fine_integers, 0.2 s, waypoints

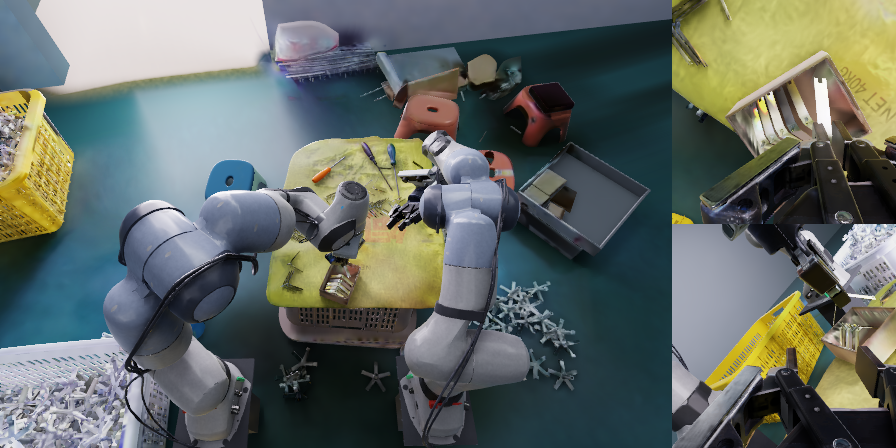R 443 -225 138, -74 67 0, 51 56 -66, 50. L 336 -59 114, -4 5 -100, 59 -80 -7, 11. Camera -190 -26 1188, 52 -1 -85, -2 -100 0
44343,-22544,13823,-10467,-11739,-160,4956,33574,-5885,11397,-29250,-9608,390,1061

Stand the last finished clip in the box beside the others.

44187,-22544,13548,-10219,-11709,127,5039,33737,-6231,11204,-29396,-9643,740,48
